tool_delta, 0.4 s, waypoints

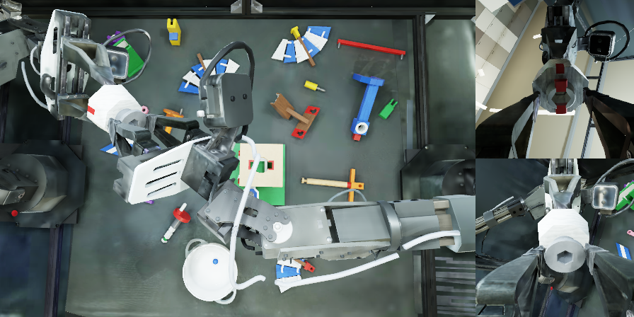R -137 347 75, -76 30 58, 54 79 30, 38. L -180 362 109, 76 -30 -57, 36 -54 76, 42. Camera 694, -2 100 9, 100 2 0

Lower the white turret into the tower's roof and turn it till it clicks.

R500500500500500500462 L499500488499500500501
